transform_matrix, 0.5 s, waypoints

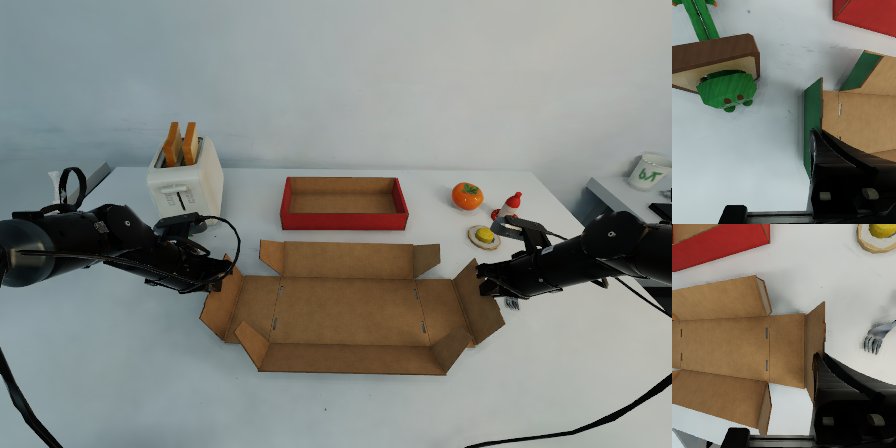R 309 -257 82, 34 23 -91, -3 -97 -25, 2. L 321 240 76, 32 -24 -92, -2 -97 25, 2. Camera 15 32 512, 73 -2 -68, -1 -100 2
right matrix: 0.941 -0.025 0.336 0.309 -0.108 -0.967 0.230 -0.257 0.319 -0.253 -0.913 0.082; gripper: 0.002
left matrix: 0.946 -0.021 0.323 0.321 0.061 -0.969 -0.240 0.240 0.318 0.246 -0.916 0.076; gripper: 0.002

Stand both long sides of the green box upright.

right matrix: 0.938 -0.019 0.345 0.311 0.093 -0.948 -0.304 -0.210 0.333 0.318 -0.888 0.100; gripper: 0.000
left matrix: 0.938 -0.012 0.347 0.320 -0.120 -0.950 0.290 0.194 0.326 -0.313 -0.892 0.098; gripper: 0.000
